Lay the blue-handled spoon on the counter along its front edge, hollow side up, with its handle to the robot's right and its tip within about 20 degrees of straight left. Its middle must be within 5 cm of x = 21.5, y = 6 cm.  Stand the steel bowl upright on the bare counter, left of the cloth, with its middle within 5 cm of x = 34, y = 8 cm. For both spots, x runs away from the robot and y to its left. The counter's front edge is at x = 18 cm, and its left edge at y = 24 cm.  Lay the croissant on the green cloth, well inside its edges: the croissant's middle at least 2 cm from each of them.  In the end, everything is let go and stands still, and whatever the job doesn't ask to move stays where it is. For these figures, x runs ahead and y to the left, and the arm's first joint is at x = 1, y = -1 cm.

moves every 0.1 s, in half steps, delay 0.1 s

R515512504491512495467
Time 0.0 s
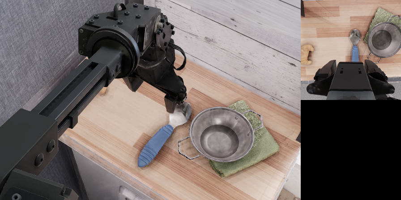C556 R503622332509599512419500558056

R527522511485522492467
R536530514479524490479
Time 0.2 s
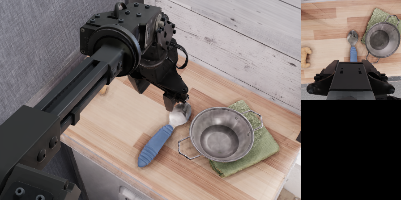C556 R505623332512599509422504563036

R535532512477528492500
R535532512477528492500
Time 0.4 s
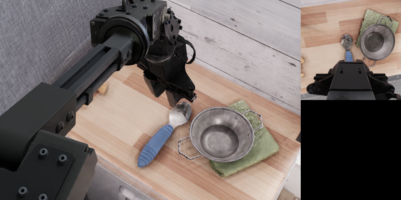C556 R509626334516599501428511569024

R536532514477528494500
R534528513479528496500
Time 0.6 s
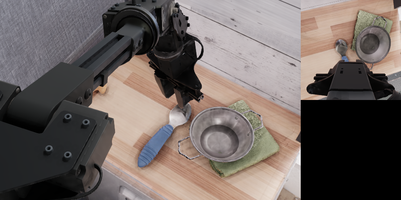C556 R512629335519598492436519575024

R529526509482524498500
R523522508484518498500
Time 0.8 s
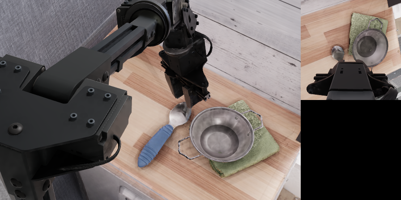C556 R516631337519597483443525579024

R513512505490512499500
R510510503494510499500
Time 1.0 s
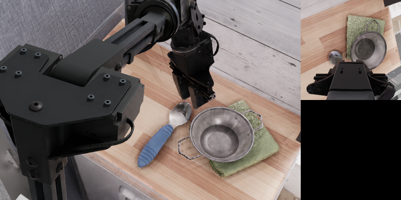C556 R518633337519596478448529580024

R510508503494510499500
R510510503492510501500
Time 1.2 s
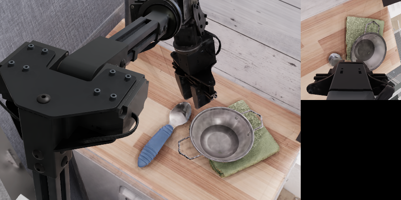C556 R519634338519595475450531581024

R508510503492512501500
R511508505492512499500
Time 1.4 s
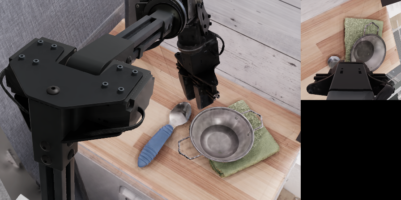C556 R520635338518594472453533582024

R511508505494510499500
R506506501494508499500
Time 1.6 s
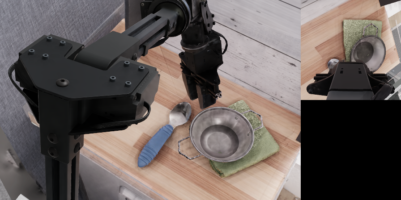C556 R521636339518593469456535583024

R502504500
hold
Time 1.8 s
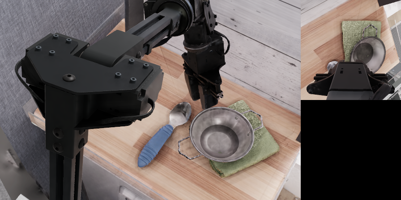C556 R522636339518593467458537583024

hold
hold
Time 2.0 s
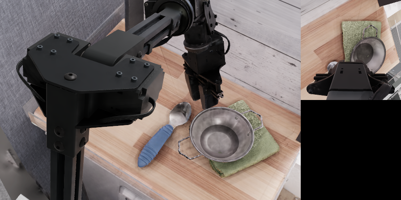C556 R522636339518593467458537583024

R503514494
R505530489
R507536487
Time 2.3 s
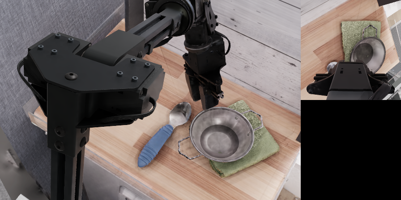C556 R522637338518593467459537583024

R505536487
R503528490
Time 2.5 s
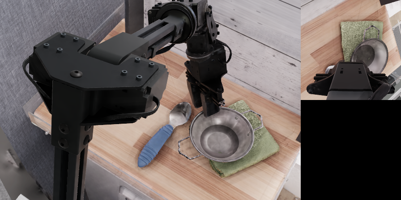C556 R523641337518593467459538583024

R501522490
R499512494502500502476
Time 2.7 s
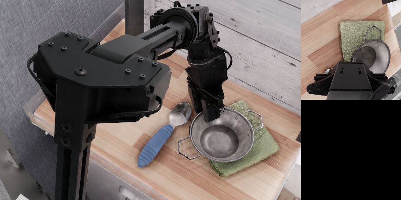C556 R523643336517593467459538583024

R500506498500500502476
R500502500500500500489
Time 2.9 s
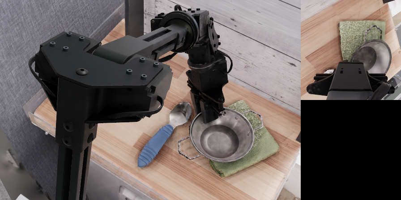C556 R524644336517593467459538583008

hold
hold
